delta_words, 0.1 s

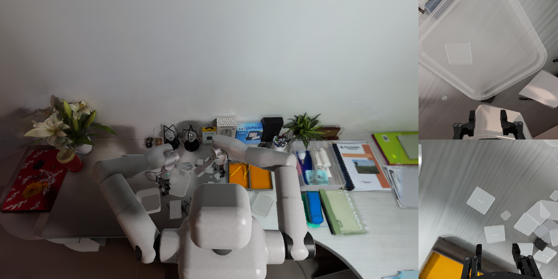R 51 1182 599, 0 100 0, -52 0 85, 47. L -254 1176 493, -24 95 -17, 57 0 -82, 39. Camera 1234, 0 82 57, 100 0 0

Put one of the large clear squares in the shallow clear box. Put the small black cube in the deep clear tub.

R down 4 near 1 ccw 1 close 1 L down 4 near 2 tipnear 1 tipleft 1 close 1
